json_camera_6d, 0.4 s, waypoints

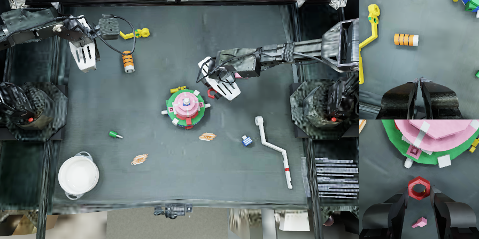R 113 -92 983, 2 25 97, -60 -77 21, 31. L -246 -183 886, 19 18 97, 27 94 -22, 0. Camera 990, 0 -24 -97
{"right": {"position": [0.113, -0.092, 0.983], "rotation": [-0.798, 0.588, -0.134, -0.603, -0.769, 0.214], "gripper": 0.031}, "left": {"position": [-0.246, -0.183, 0.886], "rotation": [0.943, -0.307, -0.131, 0.274, 0.935, -0.225], "gripper": 0.000}}

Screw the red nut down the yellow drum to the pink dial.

{"right": {"position": [0.104, -0.109, 0.918], "rotation": [-0.514, 0.832, -0.211, -0.858, -0.497, 0.130], "gripper": 0.000}, "left": {"position": [-0.246, -0.183, 0.886], "rotation": [0.942, -0.308, -0.132, 0.275, 0.935, -0.225], "gripper": 0.000}}
